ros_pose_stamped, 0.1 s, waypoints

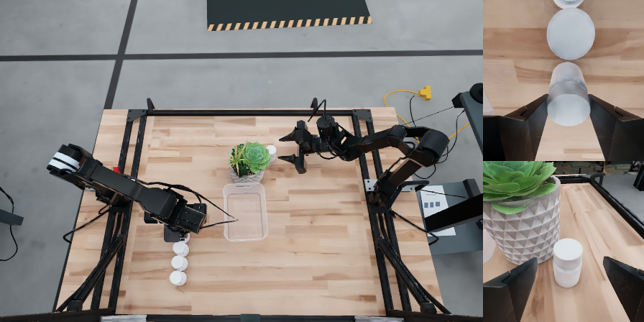R 171 -119 84, 10 91 -41, 99 -11 0, 67. L -73 224 86, 17 0 -99, 0 100 0, 37. Camera -317 17 1045, 42 1 -91, 0 -100 -1
right_pose: {position: {x: 0.1705, y: -0.1187, z: 0.0845}, orientation: {x: -0.627, y: -0.559, z: -0.404, w: 0.363}}
right_gripper: {position: 0.0669}
left_pose: {position: {x: -0.0727, y: 0.2242, z: 0.0860}, orientation: {x: 0.002, y: 0.996, z: 0.001, w: 0.085}}
left_gripper: {position: 0.0371}

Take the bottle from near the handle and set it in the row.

right_pose: {position: {x: 0.1719, y: -0.0976, z: 0.0504}, orientation: {x: -0.625, y: -0.560, z: -0.404, w: 0.365}}
right_gripper: {position: 0.0682}
left_pose: {position: {x: -0.0859, y: 0.2247, z: 0.0702}, orientation: {x: 0.000, y: 0.996, z: 0.002, w: 0.086}}
left_gripper: {position: 0.0263}
